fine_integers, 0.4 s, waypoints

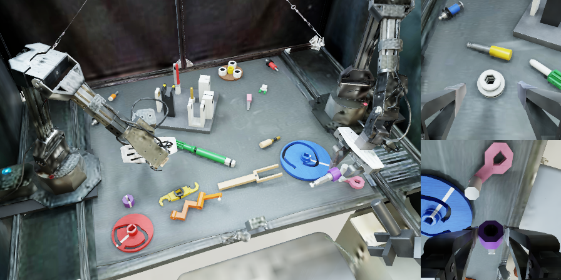R -254 -279 77, -2 31 -95, -100 -6 0, 34. L -3 224 75, 78 11 -62, 6 -99 -10, 60. Camera -712 228 864, 64 -19 -74, -29 -96 0
-25374,-27864,7668,-21166,19999,3349,3356,-289,22357,7525,-27236,-136,-13077,5982

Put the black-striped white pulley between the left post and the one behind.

-25374,-27864,7665,-21166,20001,3362,0,-217,22527,3505,-27283,-1122,-14961,6043
